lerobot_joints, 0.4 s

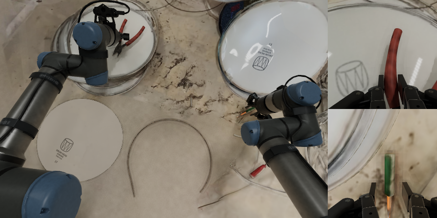R joints -82 -115 -105 -50 90 68, 590 -452 30, -1 0 -100, -87 -49 1, 38. L joints -95 -141 -60 -34 91 -2, 914 184 126, 57 -4 -82, -7 -100 0, 21. Camera 459 -41 794, 17 1 -99, 2 -100 -1
{"right_j1.pos": -82.2, "right_j2.pos": -114.8, "right_j3.pos": -105.0, "right_j4.pos": -50.3, "right_j5.pos": 90.0, "right_j6.pos": 67.5, "right_grip.pos": 43, "left_j1.pos": -95.4, "left_j2.pos": -141.2, "left_j3.pos": -59.9, "left_j4.pos": -34.0, "left_j5.pos": 91.2, "left_j6.pos": -2.1, "left_grip.pos": 24}

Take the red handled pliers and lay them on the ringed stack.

{"right_j1.pos": -82.1, "right_j2.pos": -115.1, "right_j3.pos": -105.4, "right_j4.pos": -49.6, "right_j5.pos": 90.0, "right_j6.pos": 67.5, "right_grip.pos": 44, "left_j1.pos": -95.4, "left_j2.pos": -141.7, "left_j3.pos": -60.0, "left_j4.pos": -33.7, "left_j5.pos": 91.2, "left_j6.pos": -2.1, "left_grip.pos": 0}
